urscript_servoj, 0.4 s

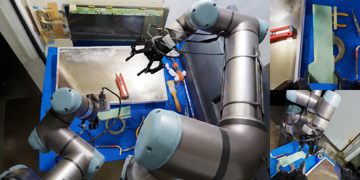R joints 62 -83 88 -46 -55 -2, 433 -125 329, -29 80 -52, 74 53 40, 64. L joints 44 -108 139 -136 -96 -133, 331 28 134, 11 -25 -96, -99 5 -12, 50. Camera 77 6 975, 37 -17 -91, -19 -98 10
servoj([1.0858, -1.4447, 1.5433, -0.7945, -0.9634, -0.0431]) # right
rq_move(70) # right
servoj([0.7645, -1.8916, 2.4302, -2.3699, -1.6697, -2.3257]) # left
rq_move(110) # left

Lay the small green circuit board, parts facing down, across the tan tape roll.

servoj([1.0849, -1.4473, 1.5436, -0.7945, -0.9645, -0.0424]) # right
rq_move(69) # right
servoj([0.6465, -1.7327, 2.3824, -2.2222, -1.5668, -2.4122]) # left
rq_move(181) # left
